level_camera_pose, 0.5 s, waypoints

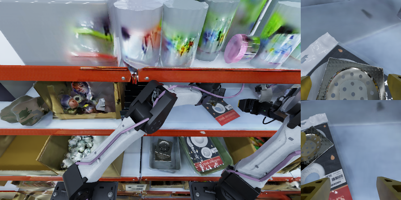R 468 483 460, -17 51 84, 99 11 13, 52. L 326 491 555, 51 48 72, 85 -16 -50, 87. Camera 874, 1 72 70, 100 -2 0
R617621365483551584599511513052 L582623389551548572585484450087

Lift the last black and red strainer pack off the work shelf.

R617621365484552584599510512052 L581625389551549571585483451088
